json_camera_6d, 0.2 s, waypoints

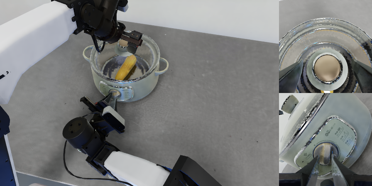R -89 16 614, 22 -70 68, 57 66 49, 17. L -47 -165 604, 30 -1 95, 87 40 -27, 73. Camera 604, 0 -56 -83
{"right": {"position": [-0.089, 0.016, 0.614], "rotation": [0.791, -0.280, -0.544, 0.570, 0.662, 0.488], "gripper": 0.017}, "left": {"position": [-0.047, -0.165, 0.604], "rotation": [0.382, -0.914, -0.134, 0.874, 0.405, -0.270], "gripper": 0.073}}

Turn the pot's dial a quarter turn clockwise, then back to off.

{"right": {"position": [-0.087, 0.017, 0.615], "rotation": [0.352, -0.592, -0.725, 0.907, 0.407, 0.109], "gripper": 0.000}, "left": {"position": [-0.051, -0.148, 0.618], "rotation": [0.398, -0.916, -0.055, 0.877, 0.397, -0.271], "gripper": 0.074}}
